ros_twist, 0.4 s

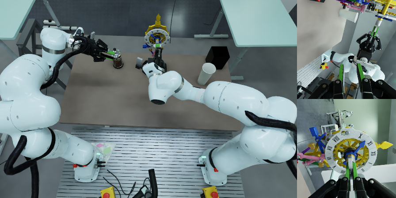R 537 -13 338, 100 2 0, 0 -9 100, 8. L 484 243 315, -7 -94 -34, 30 -35 89, 29. Camera -143 27 1050, 44 0 -90, 3 -100 1

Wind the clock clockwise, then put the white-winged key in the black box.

right_twist: {linear: {x: 0.001, y: 0.001, z: -0.003}, angular: {x: 1.56, y: 0.04, z: 0.01}}
right_gripper: {position: 0.000}
left_twist: {linear: {x: 0.000, y: 0.000, z: 0.000}, angular: {x: 0.00, y: 0.00, z: 0.00}}
left_gripper: {position: 0.030}
